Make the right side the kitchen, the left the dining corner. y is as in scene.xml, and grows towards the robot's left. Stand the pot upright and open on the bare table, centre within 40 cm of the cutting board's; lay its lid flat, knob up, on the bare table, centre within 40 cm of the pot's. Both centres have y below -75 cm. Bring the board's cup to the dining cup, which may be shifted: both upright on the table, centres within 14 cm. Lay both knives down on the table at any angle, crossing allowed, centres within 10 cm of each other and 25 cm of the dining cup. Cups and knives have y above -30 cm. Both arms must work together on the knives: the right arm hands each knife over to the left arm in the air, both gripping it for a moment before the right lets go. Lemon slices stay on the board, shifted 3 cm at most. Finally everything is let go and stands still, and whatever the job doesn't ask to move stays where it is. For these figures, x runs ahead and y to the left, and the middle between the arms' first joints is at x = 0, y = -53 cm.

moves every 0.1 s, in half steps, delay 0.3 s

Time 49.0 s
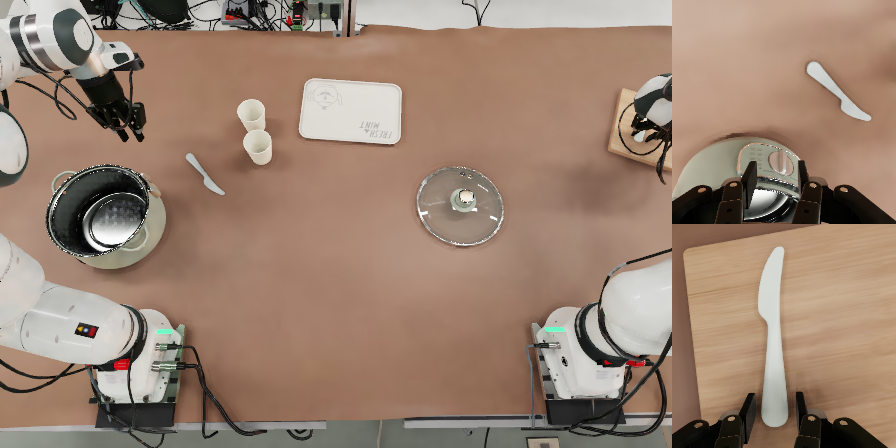C570 R733753419514597522585500447039e674615333 L379718386509595469597485481051e391595304

R498500496 L453496466527576497500
L449494464525576496500
L448494463525576496500
L446496462527574497500
L446496462528574495500
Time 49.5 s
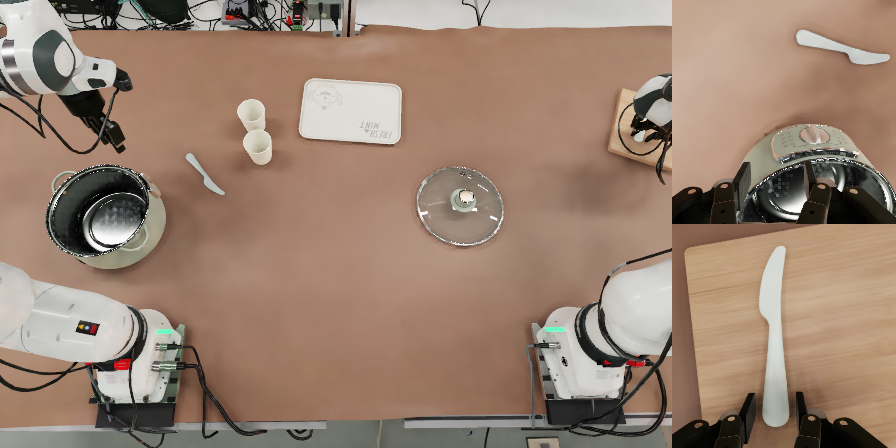C570 R733753419514597522585500447039e674615333 L369718381501598480576486436051e387590291

L451496465525568496500
L457494466523560497500
L468494475519548499500
L477494484516538500500
L488494493512524503500
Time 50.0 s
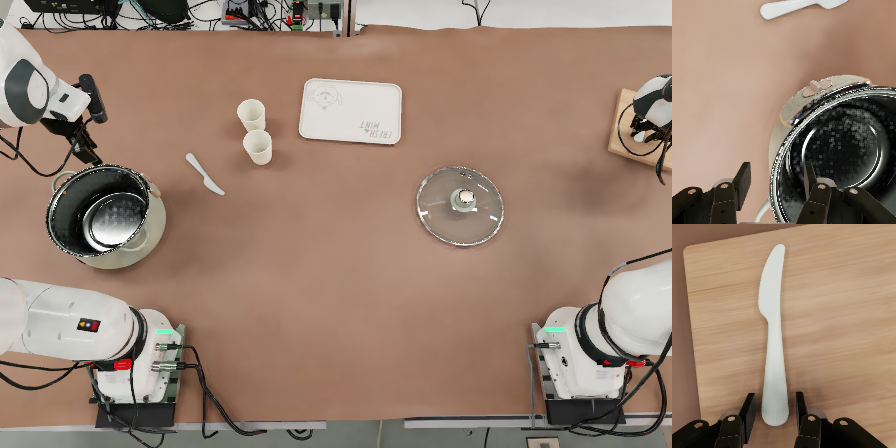C570 R733754419514597522585500447039e674615333 L359718374501600493540493409051e384589280

L494494499510516503500
L496494502509508505500
L498494503507506504500
L498494503507506504500
L498494503507504504500
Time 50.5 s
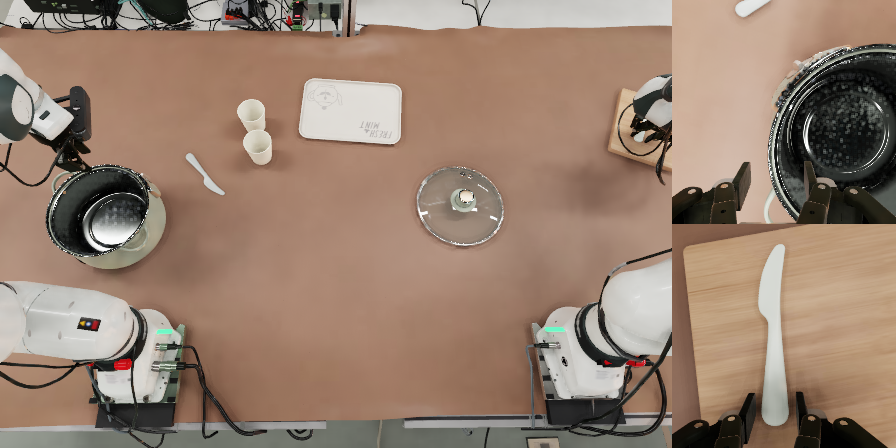C570 R733754419514597522585500447039e674615333 L356718372502600497527496404051e382588274

L499494502505504503500
L500494500
L500496500
hold
hold
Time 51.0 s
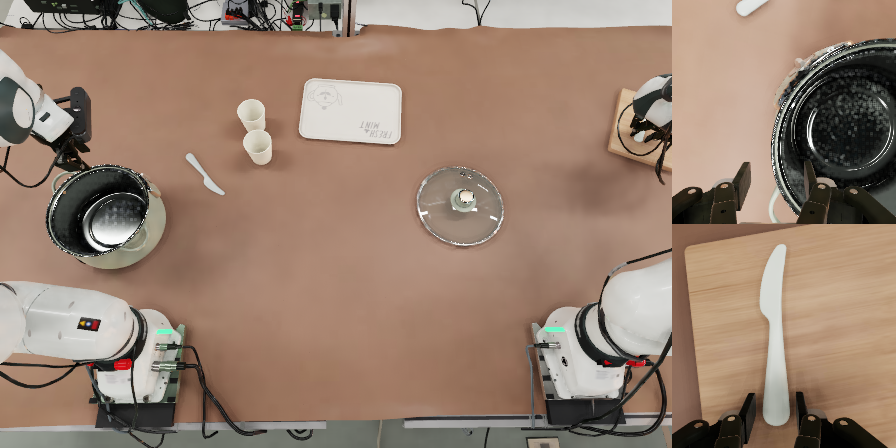C570 R733753419514597522585500447039e674615333 L356717372500600499524499403051e382588273

hold
hold
hold
R501500498500500500462 L501524503
R500500500500500500462 L500544504
R502500501500500500463 L500566504
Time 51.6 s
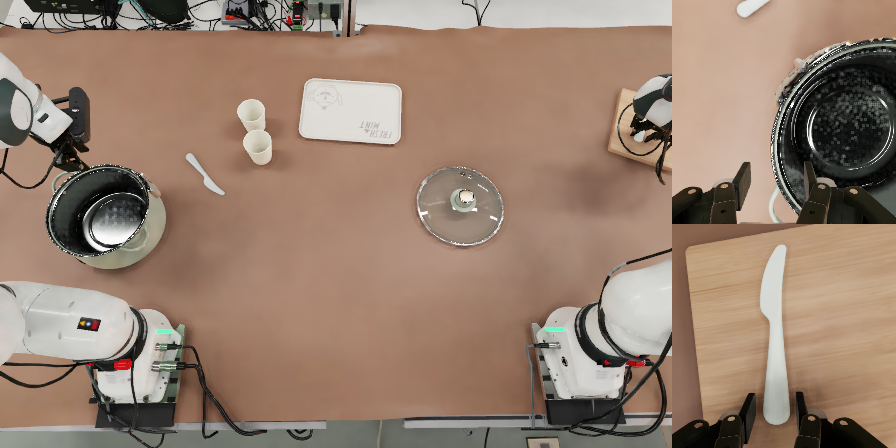C570 R732753419514597522585500447038e674615333 L356717372500600500524500403051e381588272

R502500501500500500477 L497580505
R502500501500500500477 L496580507
R500500500500500500477 L495576509
R500480500 L497556510
R500460500 L497538510
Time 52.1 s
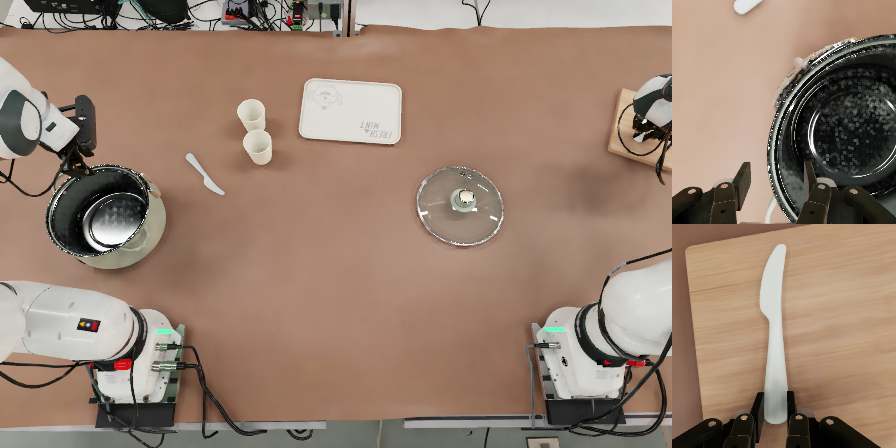C570 R733753418514597522585500447023e673615332 L356726371499600501524502403051e382588276

R500440500 L497522510
R495428497 L497514510
R492432493 L497510510
R492442491 L494510510
R495466488 L494510510
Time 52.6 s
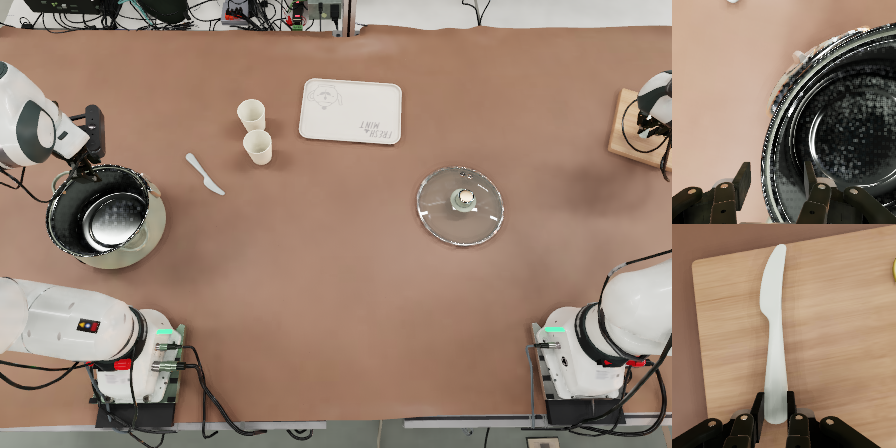C570 R733745420514596524585500447023e672612330 L357730371499600501524501403051e383589282

R498486487 L493508508
R500500488494500499490 L497504505
R502506489494500499490
R501504491494500499490
R500502496 L503496499
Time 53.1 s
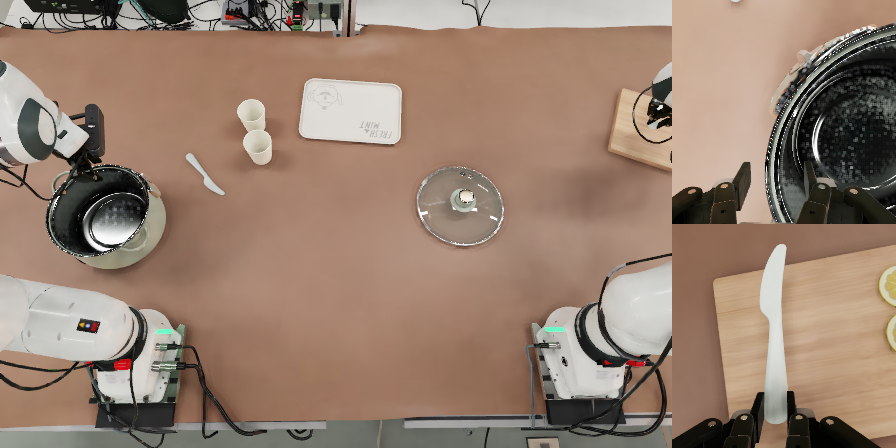C570 R732739420513596524585502447023e670608326 L355732372500600499524500403051e383589284

L504496498
L504496498
R502498504 L504496498
R502498504 L504496498
R502498504 L504496498
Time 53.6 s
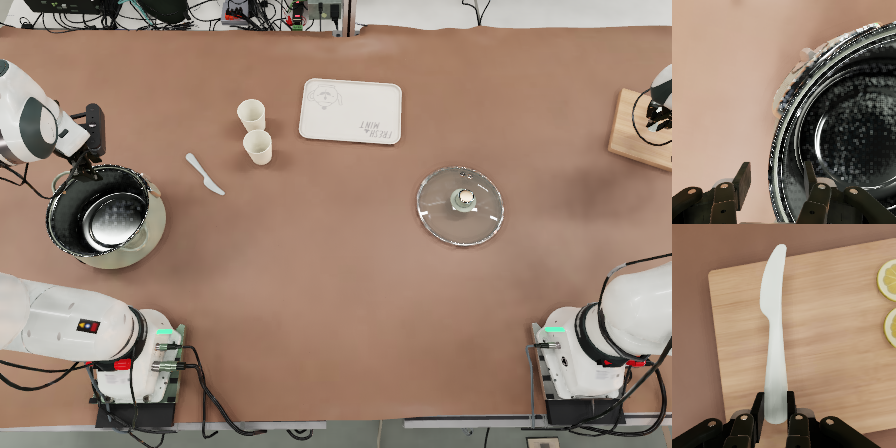C570 R732740418514597522585500447023e670608326 L355732373499600499524499403051e383589285

R502498504 L504496498
R502498504 L504496498
L504496498
L504496498
L504496498
L504496498
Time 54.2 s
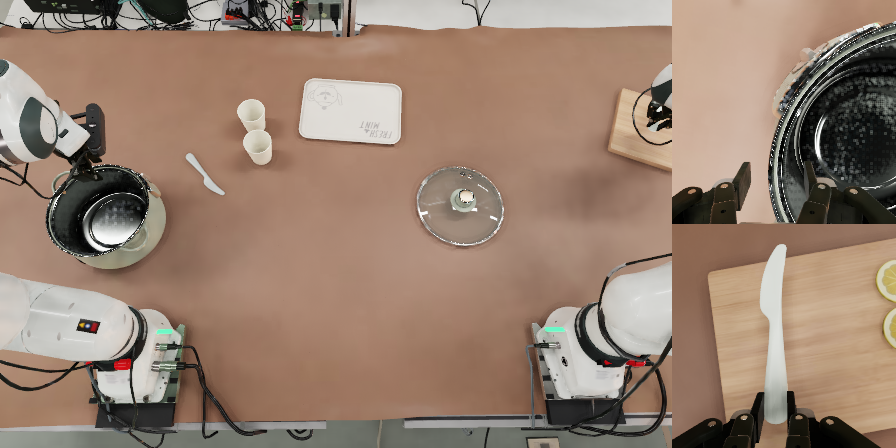C570 R733739418514597522585500447023e670608326 L355732373499600499524499403051e383589285

L502496497
L504518498
L504542498
L502556497
L497568498
L491568499
L489564503
L488550505
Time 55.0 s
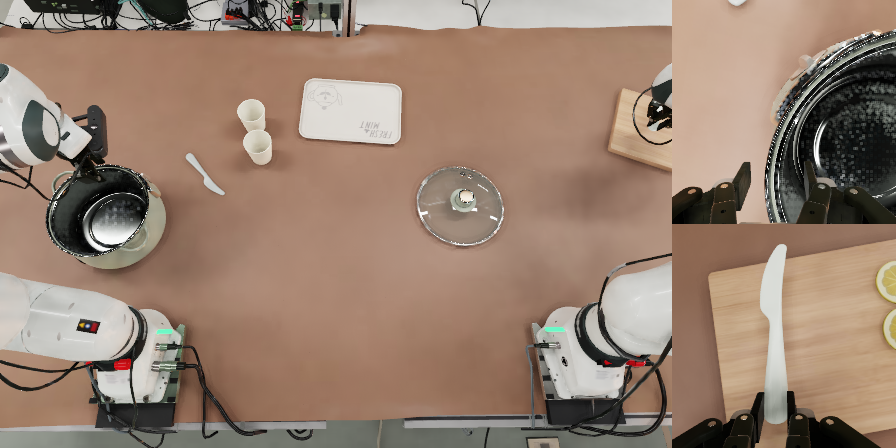C570 R733739419514597522585500447023e670608326 L357735372502600501525500403051e383590287

L488538505
L490528506
L489522507
L489520507500502504460
L489520507500502504460
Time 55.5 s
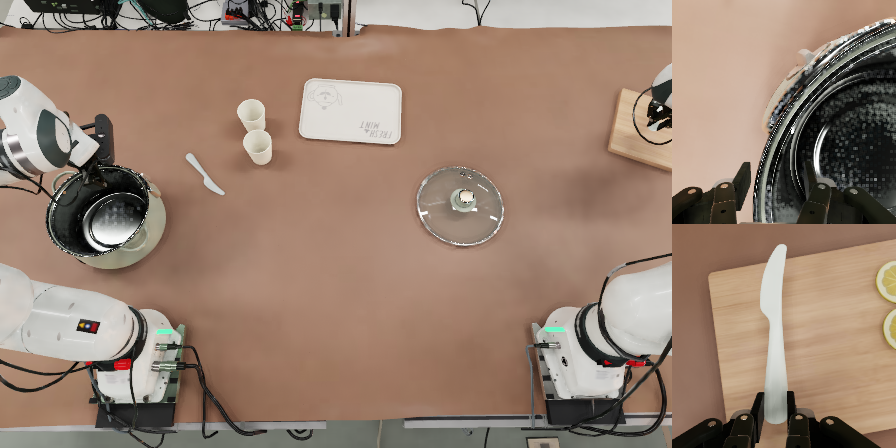C570 R733739419514597522585500447023e670608326 L357740372501600500525500403051e385591292

L490518506498502503460
L492516502499500502466
L496512500497500501479
L494508499497500501479
L494508499497500501479
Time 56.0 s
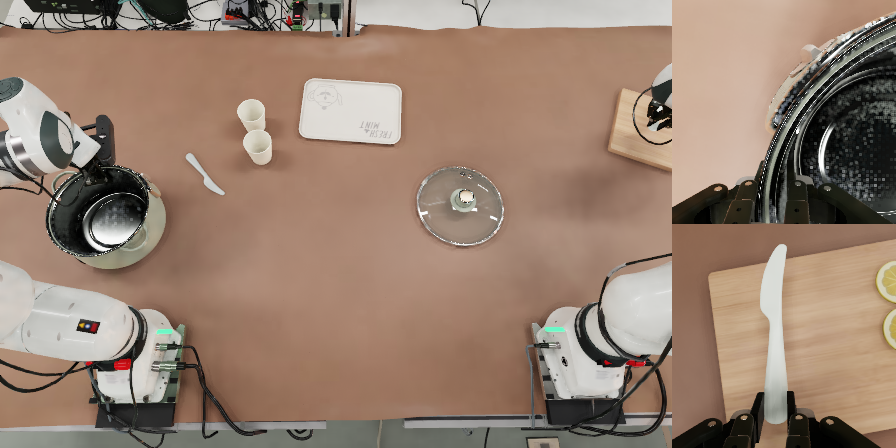C570 R733739419514597522585500447023e670608326 L357741372500600501524501403020e385591294

L494508499
L494508499
L494508499
L494508499
L494508499
L494508499
L494490499
L494474499
L494456499
L494440499
L494430499
L496422500
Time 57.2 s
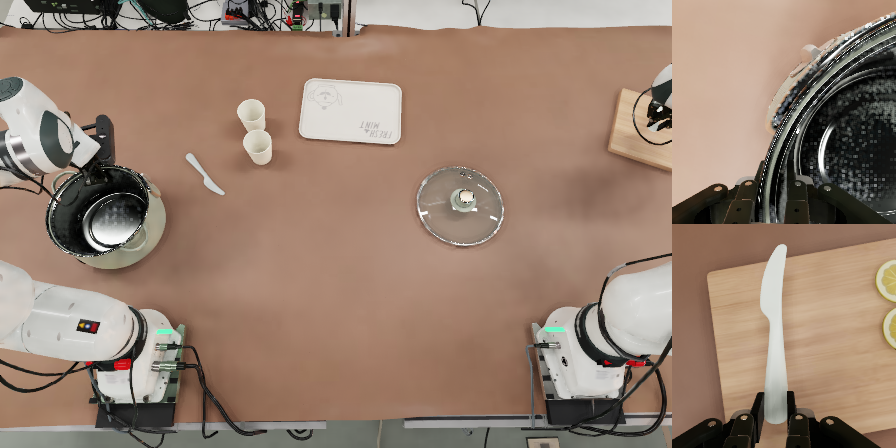C570 R733739418514597522585500447023e670608326 L357741372501600501524500403020e385591294

L496426500
L496432500
L495438497
L496442495
L494444494
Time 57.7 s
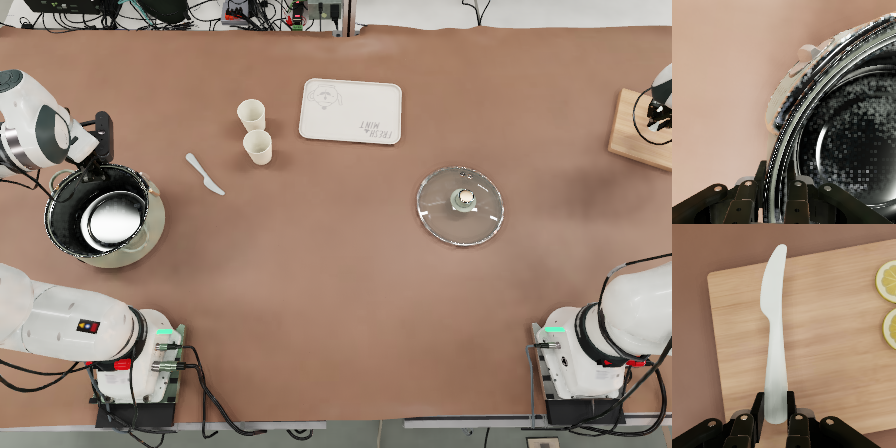C570 R733739418514597522585500447023e670608326 L357738373500600499522499403021e384591292

L496446495
L500452500
L502462504
L506472506
L508484507
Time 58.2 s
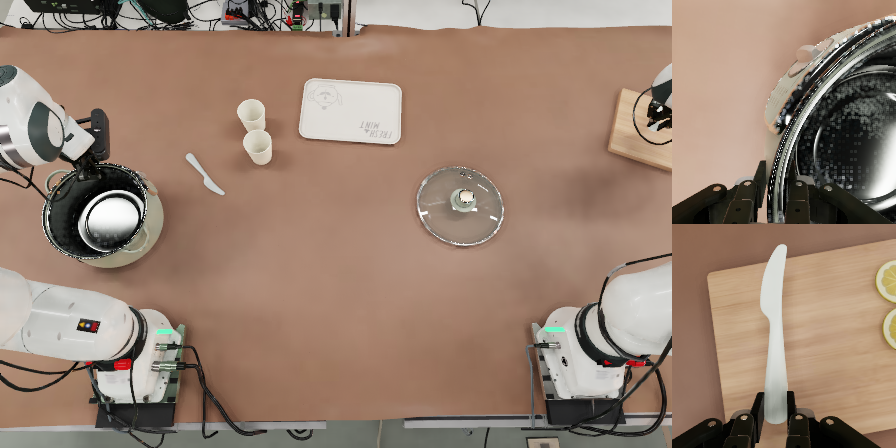C570 R733739418514597522585500447023e670608326 L355734371499600498524498403022e384590287

L507496504
L506504501
L504508500
L503506502
L501504505
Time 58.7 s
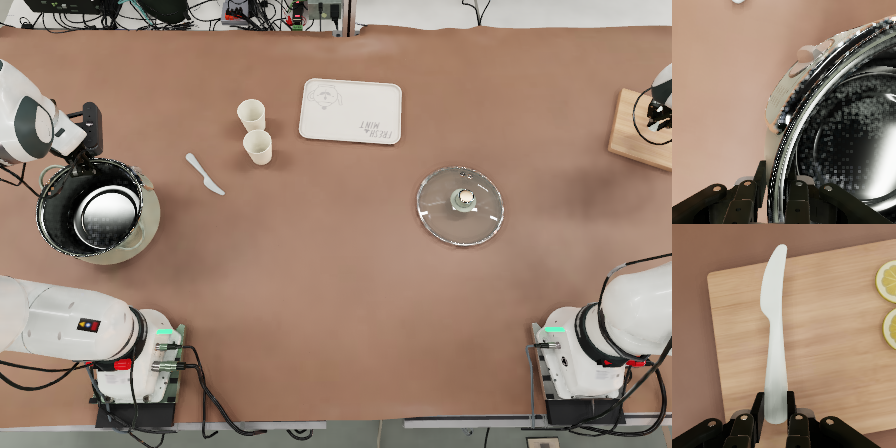C570 R733739418514597522585500447023e670608326 L356730372500600500525500403022e383589283

L500502507
L500502507
L500502507
L500502507
L499502506
L498504503
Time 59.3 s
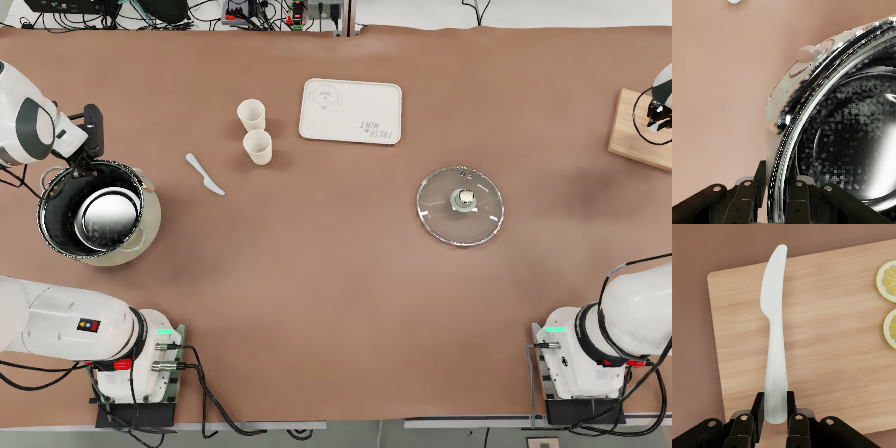C570 R733739418514597522585500447023e670608326 L356731372501600500524500403022e383589283

L496504502
L497504501
L497504501
R471494497500494500490 L506478501
R446490494500490500490 L514450499
R404482486500482500490 L537414496
R372472477500476500490 L558378492
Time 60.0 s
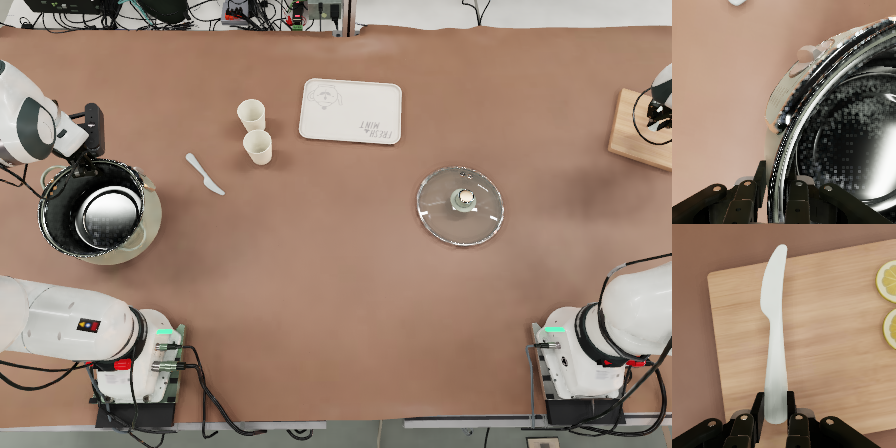C570 R732740419514597522585500447023e670608326 L356731372500600500524500403022e383589282

R343460464500470500490 L591368483502492497490
R324450456500468500490 L615372477502486497490
R318446450500468500490 L636406468502478497490
R319448446500470500490 L651440463501476498490
R320450444502470501490 L657472459501474498490
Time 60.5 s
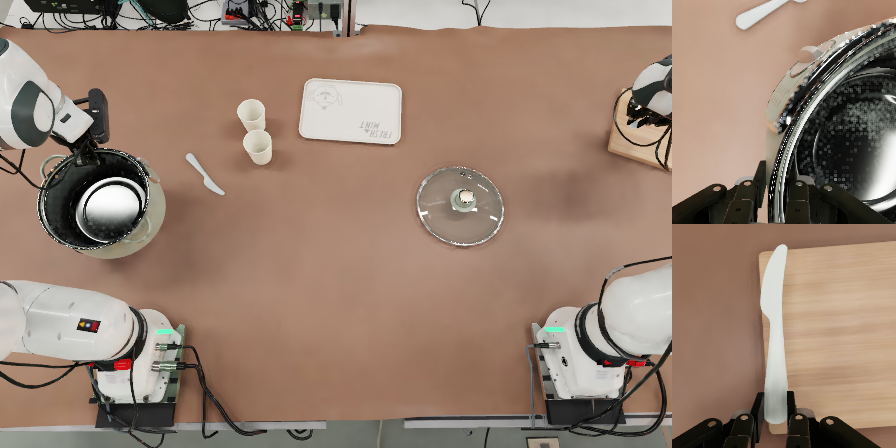C570 R712738420510597523592500461023e665604322 L367716374499600499528500404022e383588273

R324454444502470501490 L660490459499472497490
R327456444502470501490 L661494461499472495490
R330458443501470503490 L661492466500472493490
R331460444501470503490 L659486469501472491490
R332460442499470502490 L659486472501470491490
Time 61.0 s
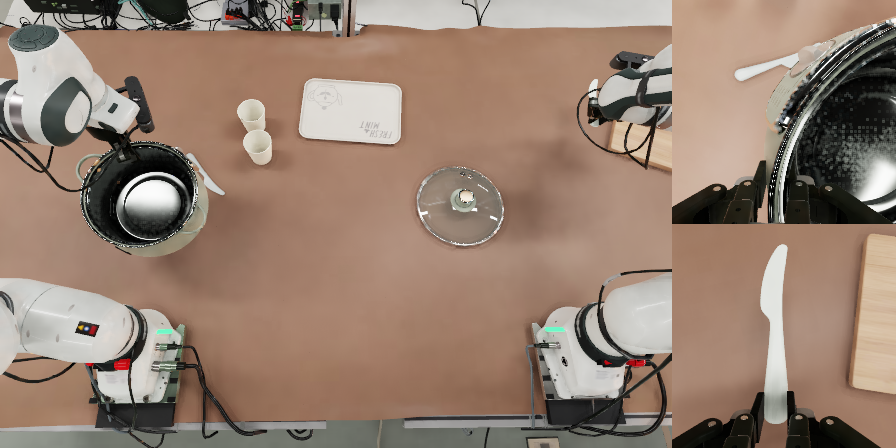C570 R679730415505597524598499482023e657596310 L395710369496600500544502410022e386588262

R333460441500470500490 L658486474500470493490
R334462439500470500490 L658486478498470492490
R337462438502470501490 L661488485498470492490
R340462437502470501490 L666490489496470491490
R343462437502470501490 L668494493496470491490
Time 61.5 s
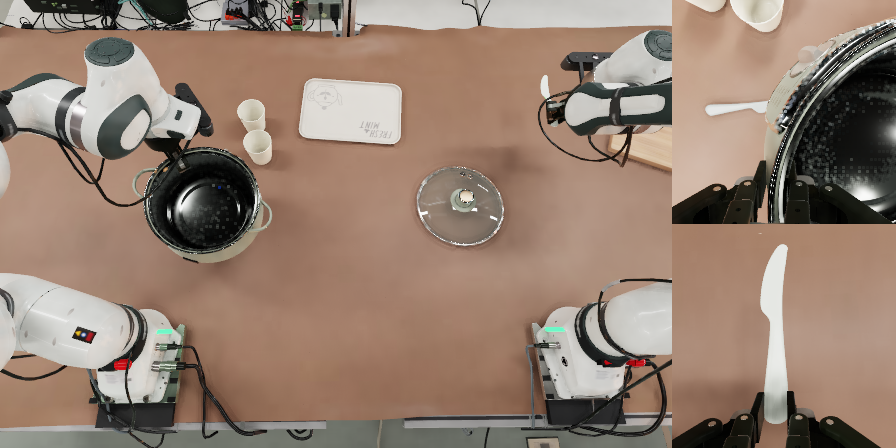C570 R646724411499597526600500504023e652593300 L424710363496600502560504420022e389588263

R344464438502470501490 L671496495493470492490
R345464436502470501490 L675498497493470492490
R347466437500470500490 L678496496493470492490
R349466441500472500490 L679500495492470491490
R353464447501472498490 L677502494492468491490
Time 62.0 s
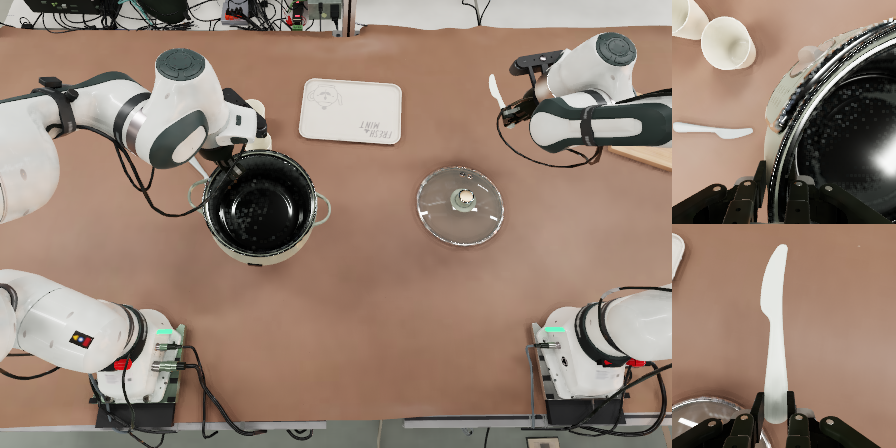C570 R613718404492596528597501526023e649591294 L452709359496600503574505433022e395588268

R371466455501476498490 L668524498493472492490
R386470462501478498490 L660546500494474494490
R416478470501484498490 L626582506494484494490
R437486477499488497490 L600612511495492493490
R467496485498494499490 L572620516495496493490
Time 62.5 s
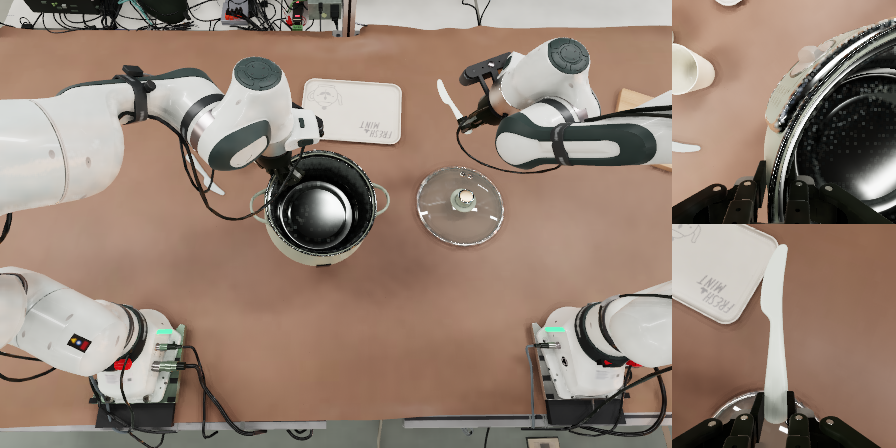C570 R584712396486595528590501544023e645591292 L480712355497600502586504448022e404590282

R485502489 L551614516497498494490
R495506493 L539584516497498494490
R498506492 L532558516500498493490
R498506492 L529534517502500492490
R498506492 L524528514502500492490
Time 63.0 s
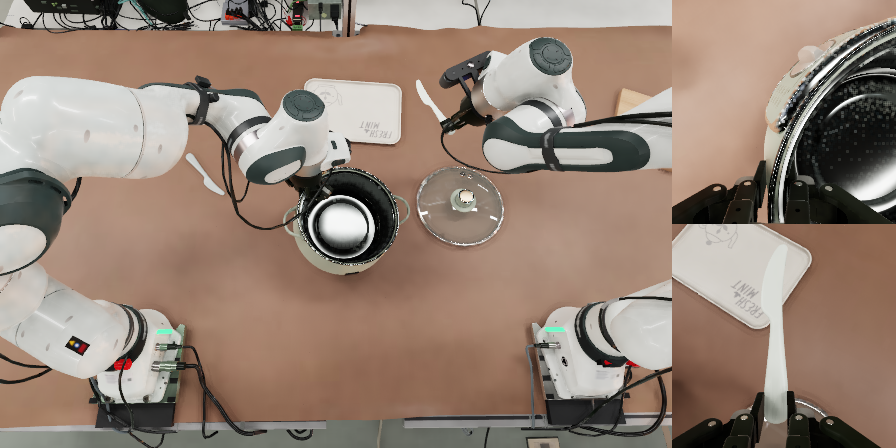C570 R577710394484595528587500549023e644591291 L490733354496600499587503451022e414595298

R498504492 L520534505501500494490
R499504495 L520542502
L518540501
L517536498
L515530497
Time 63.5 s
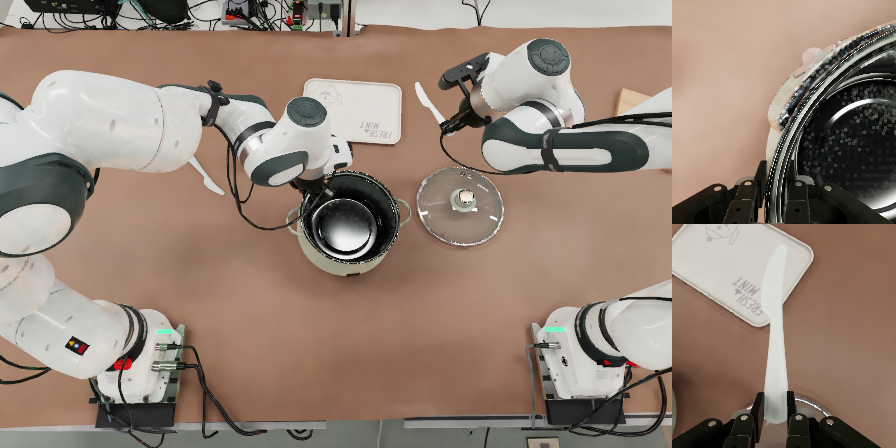C570 R576711393484595527587500550023e644591291 L492737357498600500587502451021e416598303

L515528497
L514524496
L514522496
L512518495
L512516495
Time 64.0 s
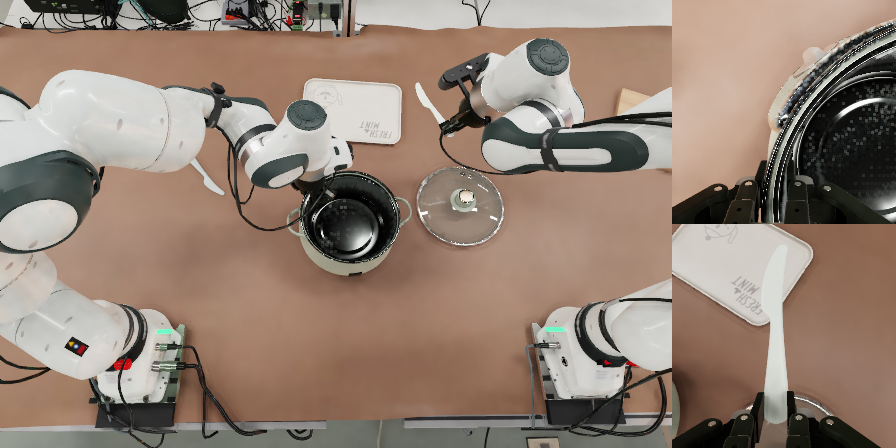C570 R576711393484595527587500549023e644591291 L492739357499600500587501451020e417599304

L512514495
L512512495
L514512496
L514510496
L515510495
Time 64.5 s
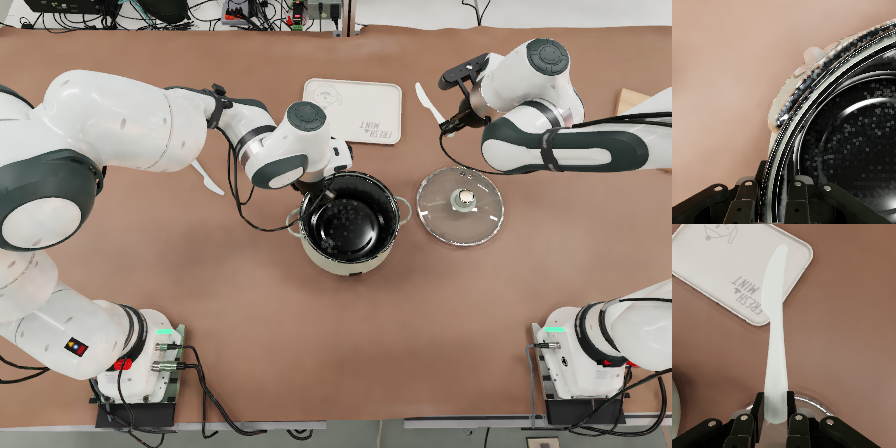C570 R576711393484595527587500549023e644591291 L492740357499600500587501451020e417599305

L515510495
L515510495
L515510495
L515510495
L515510495
L515510495499498497531
L515510495499498497531
L515510495499498497531
L507508495498500499522
L493506496496502502510
L486502501
L484500500
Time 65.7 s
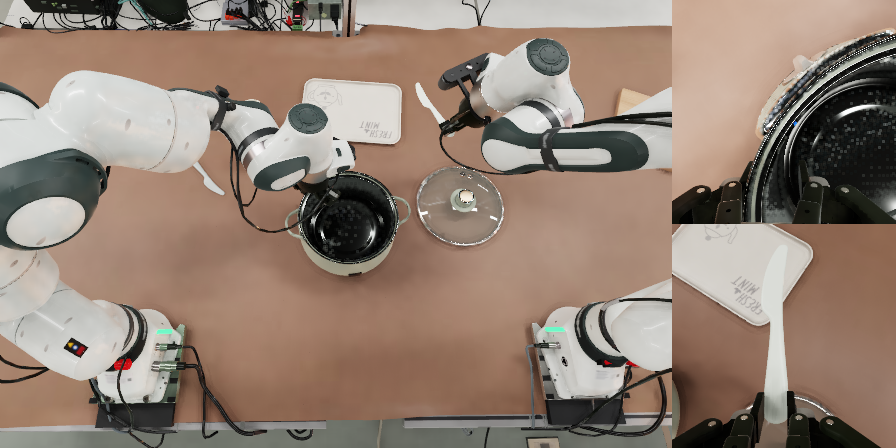C570 R576711393484595527587500549023e644591291 L496741356501600501588499452051e418600305

L487500499
L487498499
L488498500
L491496499
L497496498
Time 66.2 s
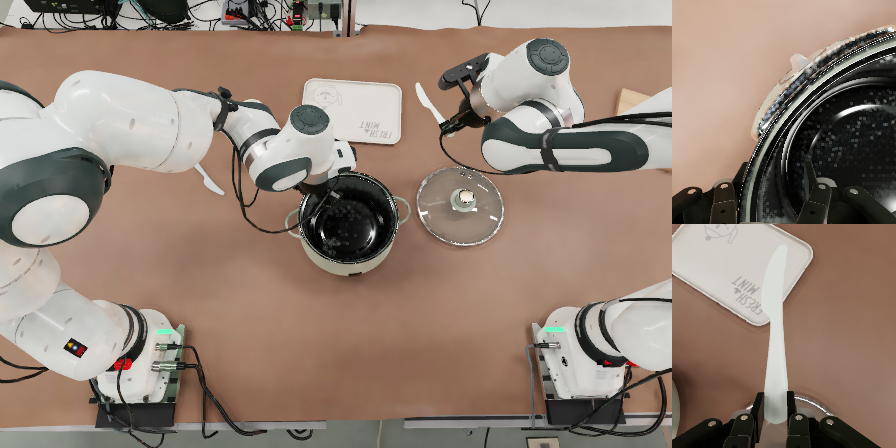C570 R576711393484595527587500549023e644591291 L495742356500600500588500453051e419601306

L499496497
L500496496
L500466496
L500436496
L502390501
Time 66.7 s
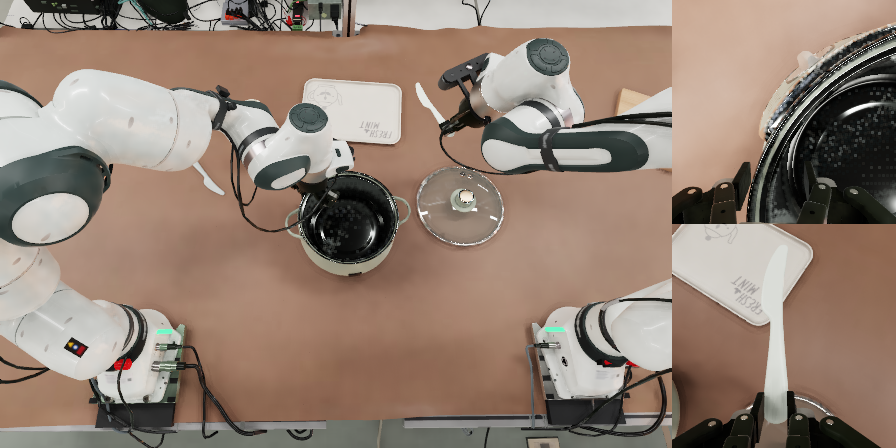C570 R576711393484595527587500549023e644591291 L494742357499600499587500451051e418600305

L499352506
R476496493500498500490 L502328524504496500511
R451494488502494501490 L506320538504494500511
R414490478502490501490 L501354538497472498509
R388490470503488502490 L496392530488452497500
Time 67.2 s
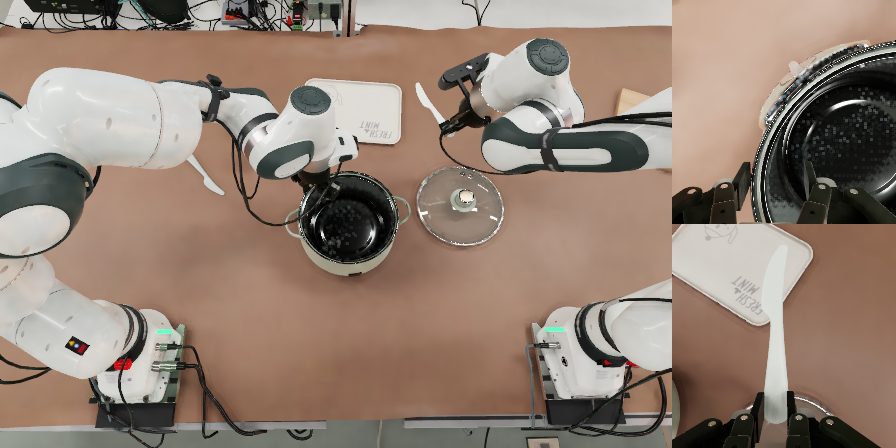C570 R576711393484595527587500549023e643591291 L496726358500600497587499452052e415597301

R365488466503484502490 L488422525480436498500
R353488463503484502490 L483436525478426499500
R352488465502482504490 L486438529478422499500
R352488468502484504490 L491436532478420499500
R371490476503486502490 L504440541477418500500
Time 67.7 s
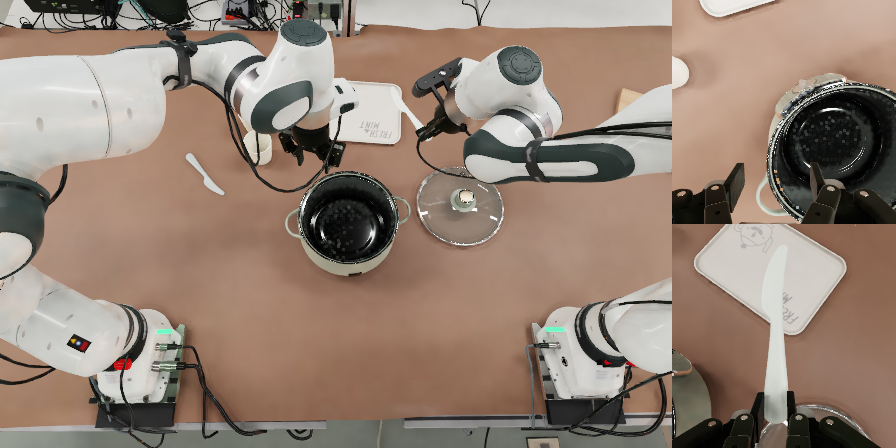C570 R556708386481594528583500557023e640592293 L495703362502599490597495476062e410593294

R386492481503488502490 L514444552477418500500
R413494487502490501490 L546456584477420500500
R432496490502492501490 L575472617477422500500
R460496498 L600494639474426501500
R478498501 L617514649474430501500
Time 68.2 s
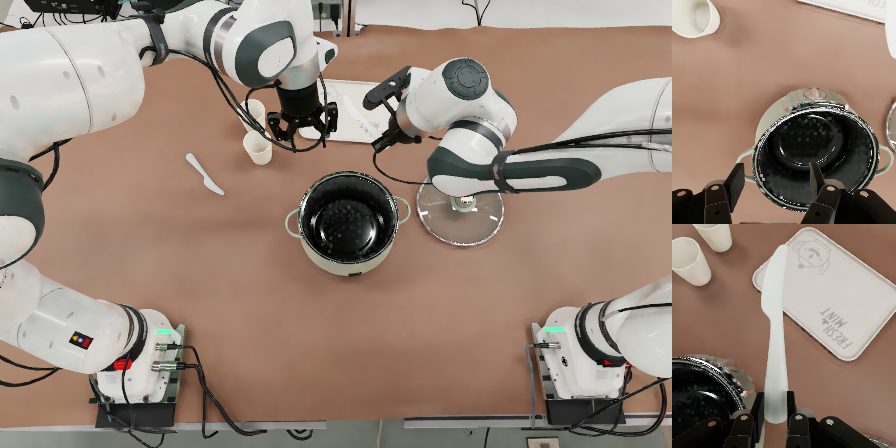C570 R531706380476593528577500564023e633595298 L494690369512597479597493525062e410595299

R492498502 L610550621478446501500
L601576589483460502500
L577592542489474503500
L556590511495482504500
L539574500500488504500
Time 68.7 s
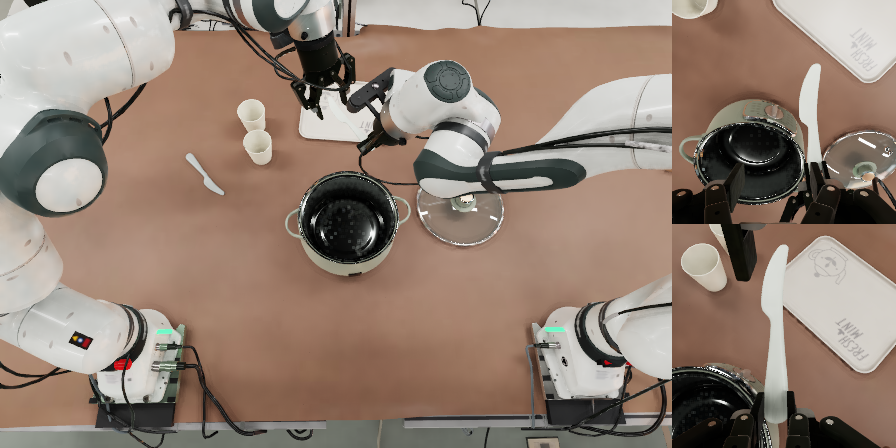C570 R526706379475593528575500566023e630596300 L511692390523593472580498559062e418607317

L527560497502488504500
L515538502502490504500
L506526506505490503500
L502518508505490503500
L501516510505490503500
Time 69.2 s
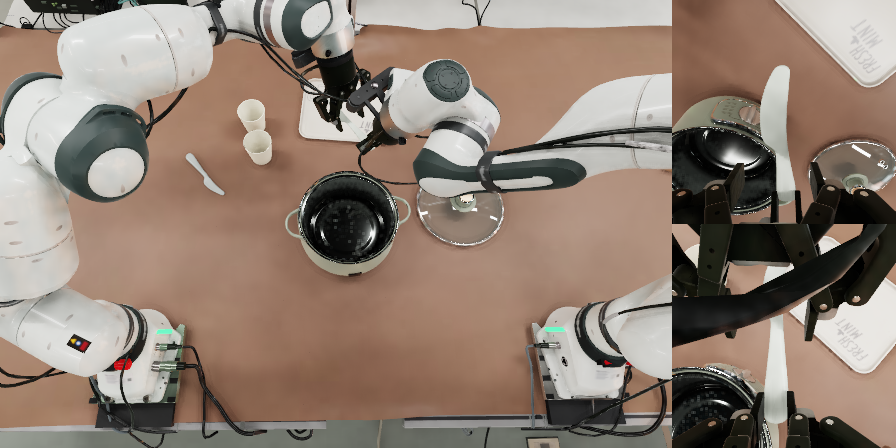C570 R526706379475593528575500566023e630596300 L517703389523592470579500561062e422615323

L500514507502490504500
L499514506502490504500
L500512504502492504500
L502508501501494503500
hold
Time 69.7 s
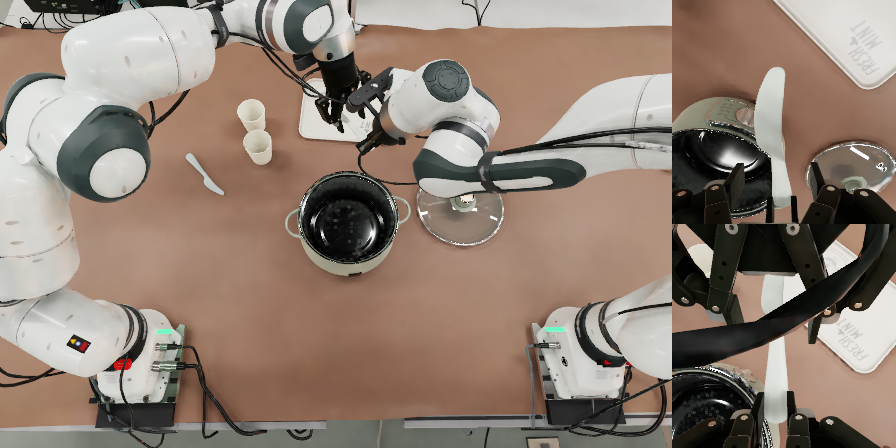C570 R526706379475593528575500566023e630596300 L518704390523593471578500563062e423615323

hold
hold
hold
hold
hold
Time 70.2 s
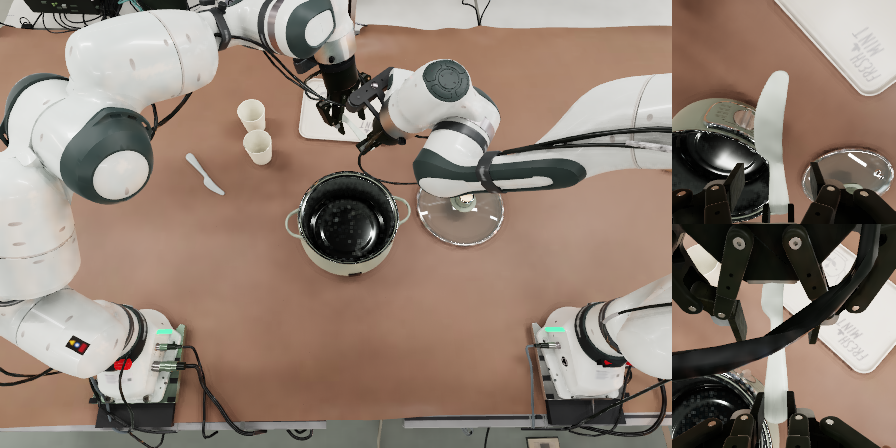C570 R526706379476593528575500566023e630596300 L518705390523593472576501565062e424615323

hold
L498498499500500500460
L498498499500500500460
L498498499500500500460
L498498499500500500460
L498498499500500500470
L498498499500500500481
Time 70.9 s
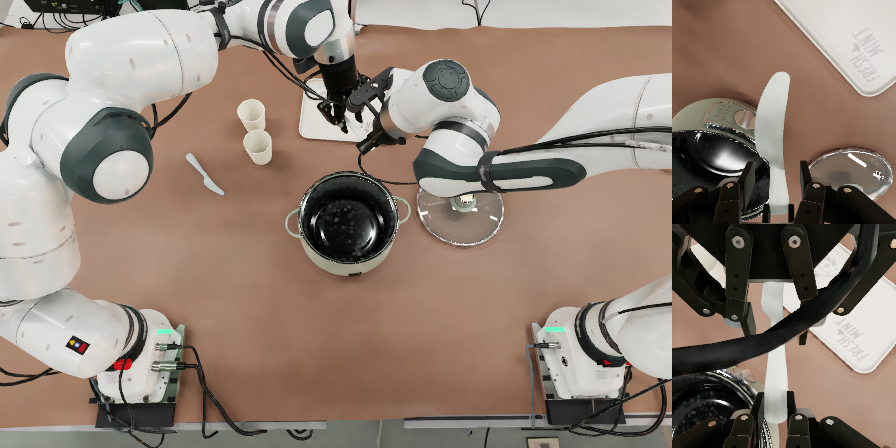C570 R526706379476593528575500566023e630596300 L518705390523593472576501565029e424615323

L498498499500502500486
L498498499500502500486
L498498499500502500486
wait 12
R502500501500500500527
R502502501500500500527
R502502501498500499527
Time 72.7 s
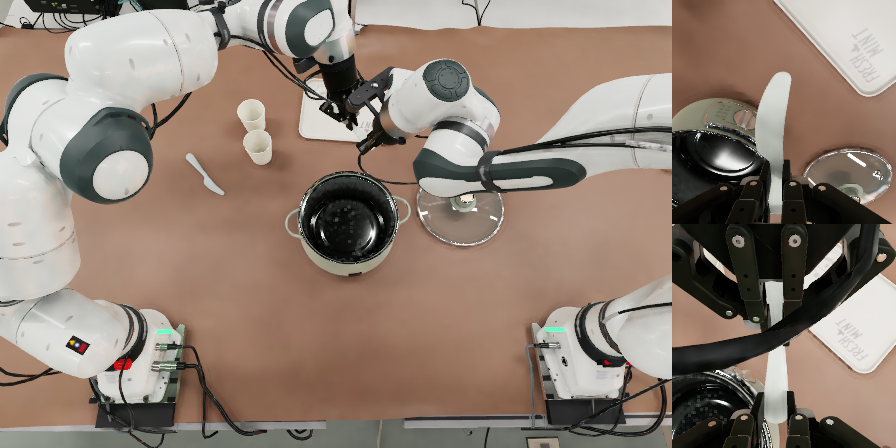C570 R526706379475593528575500566023e630596300 L518705390523593472576501565014e423615323

R502500501500500500517
R500500500 L501504503
L502508504
L502508504
L502508504
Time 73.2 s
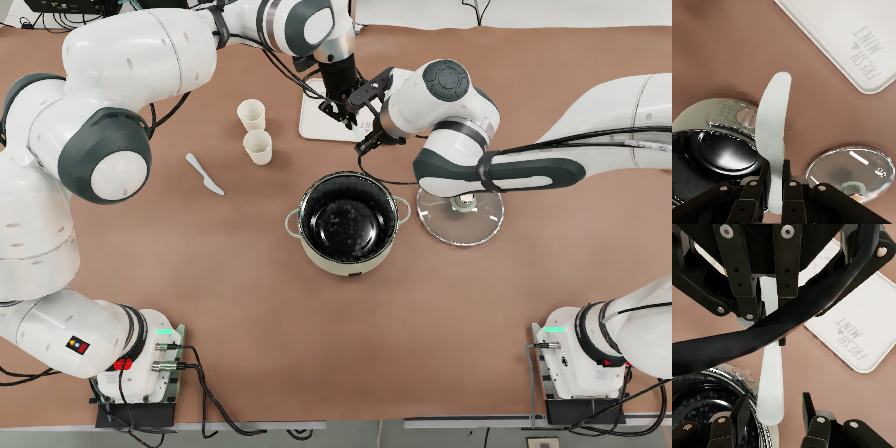C570 R526706380476593528575500566050e630596300 L517704389523593472577501563014e423614323

L502508504
L503508502
L503508502
L505506503
R510478487 L505504503
R521458475 L507504504
R527446469 L478504517
R535440463 L453504529
